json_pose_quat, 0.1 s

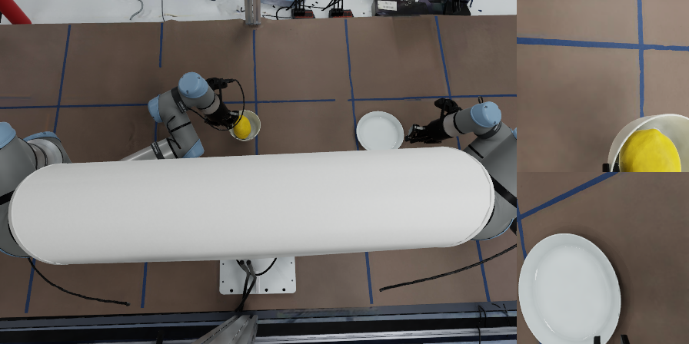R 383 -579 72, 13 41 -90, -22 -88 -43, 22. L 450 86 112, -1 -27 -96, -4 -96 27, 6. Camera -150 -18 1437, 30 0 -95, -4 -100 -1
{"right": {"position": [0.383, -0.579, 0.072], "rotation": [0.218, -0.968, 0.120, -0.038], "gripper": 0.022}, "left": {"position": [0.450, 0.086, 0.112], "rotation": [0.137, 0.990, -0.021, -0.003], "gripper": 0.006}}

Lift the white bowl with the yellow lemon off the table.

{"right": {"rotation": [0.217, -0.968, 0.120, -0.037]}, "left": {"position": [0.442, 0.049, 0.122], "rotation": [0.139, 0.990, -0.010, -0.002], "gripper": 0.000}}
